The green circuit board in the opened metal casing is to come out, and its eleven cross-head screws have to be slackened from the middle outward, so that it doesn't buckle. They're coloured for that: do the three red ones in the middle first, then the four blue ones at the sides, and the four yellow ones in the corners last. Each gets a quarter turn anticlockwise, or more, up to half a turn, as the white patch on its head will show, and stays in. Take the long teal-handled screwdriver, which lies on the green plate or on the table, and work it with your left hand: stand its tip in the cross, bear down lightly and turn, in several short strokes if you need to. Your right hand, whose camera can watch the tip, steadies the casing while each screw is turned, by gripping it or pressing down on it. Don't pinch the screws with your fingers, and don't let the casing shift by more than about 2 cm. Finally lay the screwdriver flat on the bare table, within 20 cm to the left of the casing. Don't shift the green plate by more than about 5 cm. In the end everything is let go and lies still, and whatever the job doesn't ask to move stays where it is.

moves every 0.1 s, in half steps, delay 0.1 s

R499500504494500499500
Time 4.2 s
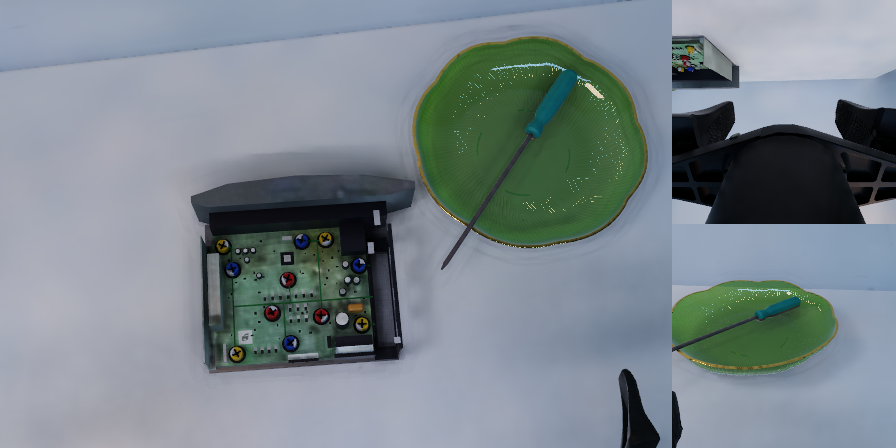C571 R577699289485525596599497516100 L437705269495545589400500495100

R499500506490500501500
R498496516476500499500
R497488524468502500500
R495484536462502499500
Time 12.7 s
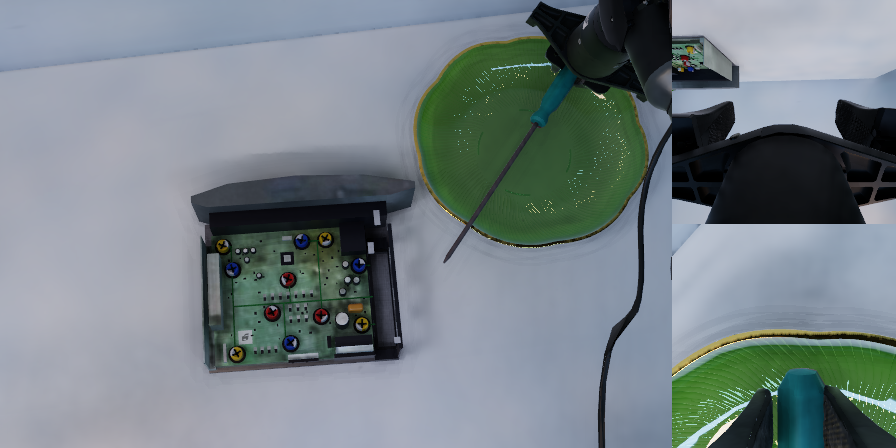C571 R565725373498597524581516444020 L437705269495545589400500495100

R499394480508498503490
R495392477510498503490
R491392475512496502490
R489388474516496502490
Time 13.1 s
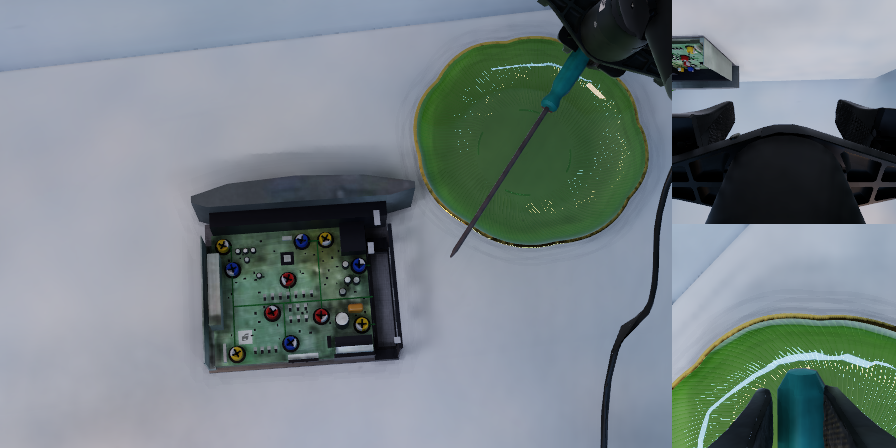C571 R565712372497596529582519446020 L437705269495545589400500495100

R491414477512496502490
R489418474516494500490
R487414474525492497490
R487416476527492495490
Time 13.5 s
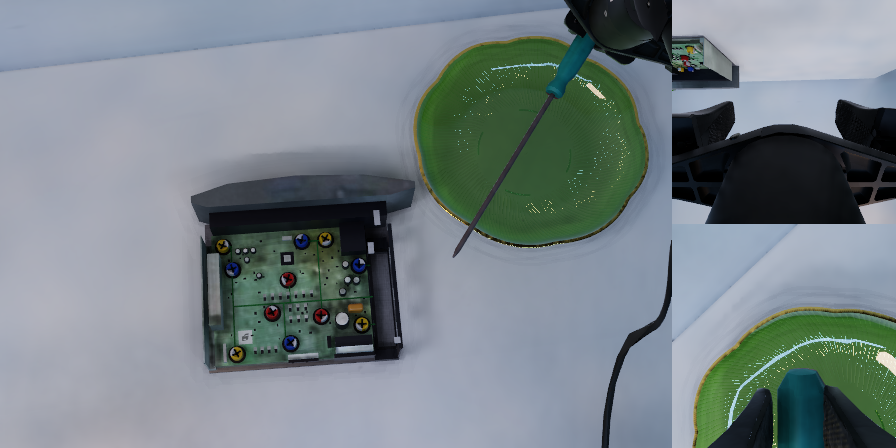C571 R563700370496593537583524450020 L437705269495545589400500495100

R480406479535488494490
R479402477541484493490
R473402474545482494490
R469400474547480494490
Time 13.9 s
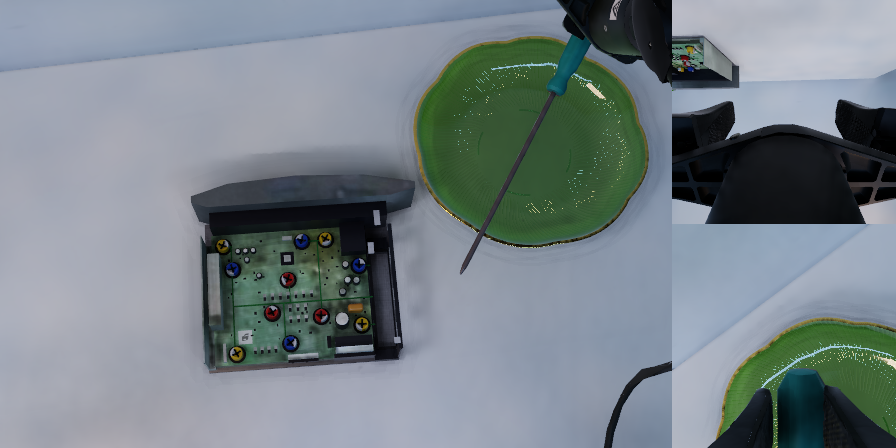C571 R559687367496583556589529463020 L437705269495545589400500495100

R467404472547478494490 L500498502494500499500
R466408469547476494490 L501496506488500498500
R464414467547474496490 L502490514476502499500
R462418467547472496490 L505478523468502498500
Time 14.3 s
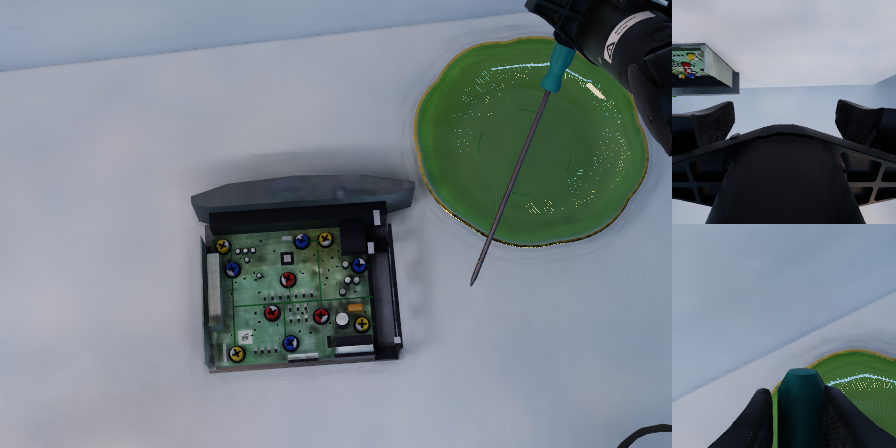C571 R553676363490567573593532484020 L436707269495552585400500495100

R458422464547472496490 L513460540464506497500
R456426462547472496490 L519452555462510497500
R458434464543474497490 L530448562468516498491
R462440467538476501490 L536448565474518497491
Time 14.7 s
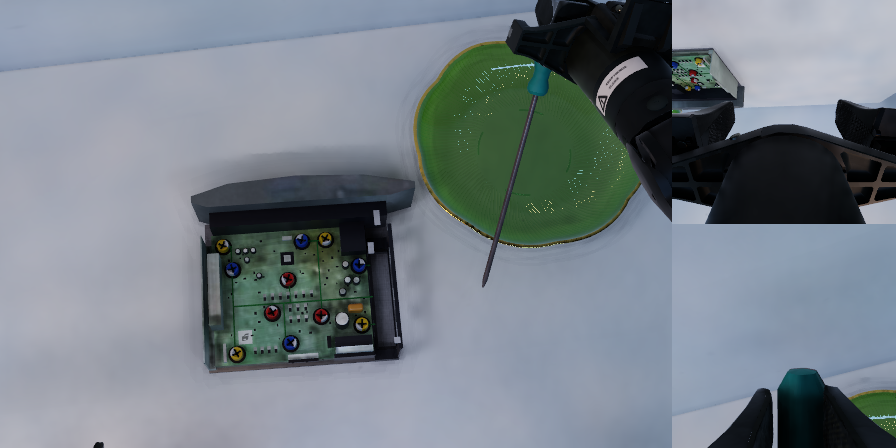C571 R546668358479549585595529507020 L438700276499569573400500499096

R468446470532478502490 L538450561480520497495
R468448468530478504490 L545450560486522496495
R468450468528478502490 L551448559490524497495
R466452467530478502490 L555448559493526495500
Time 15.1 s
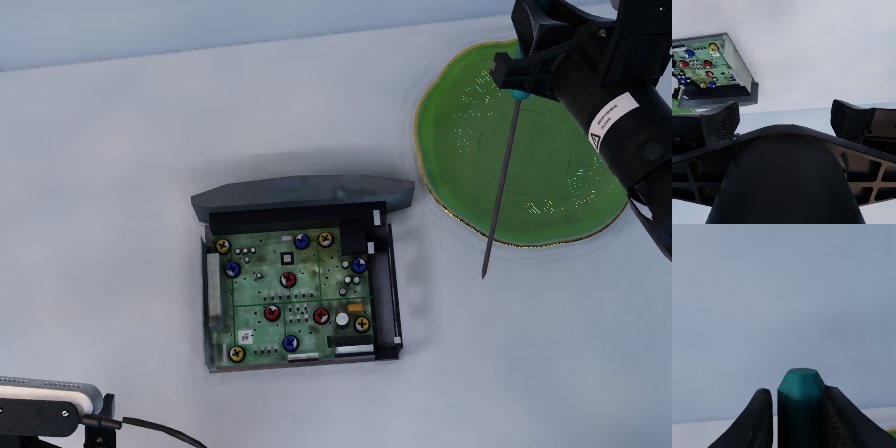C571 R541665355469537587594527522020 L444693285506575566400501509089

R479460475522486505490 L541462542495518495500
R479462473522486505490 L544462538497518496495
R476462471522482505490 L551458541497522496495
R468460466526478503490 L560450550497524496500
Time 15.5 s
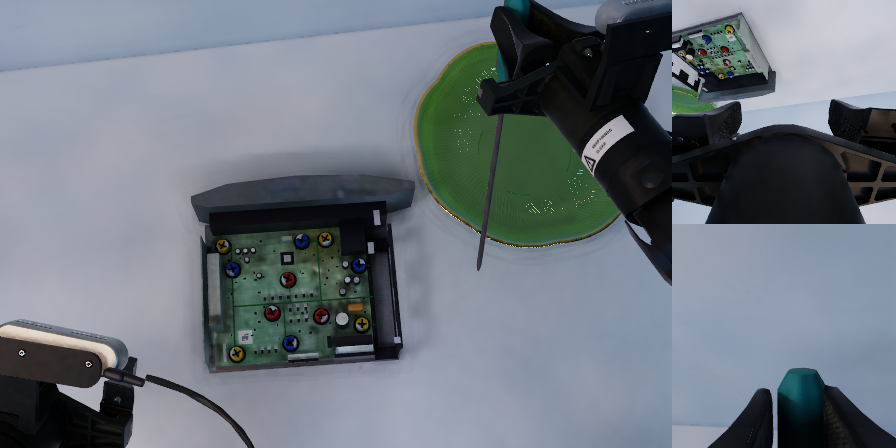C571 R536662351458526587590523536020 L451686293515576563402502521083

R477462473520484505490 L548462538499520496500
R475462473520484505490 L550462535499520496495
R474464470520482505490 L556460535499522496495
R468464466524478505490 L567450545501526494500
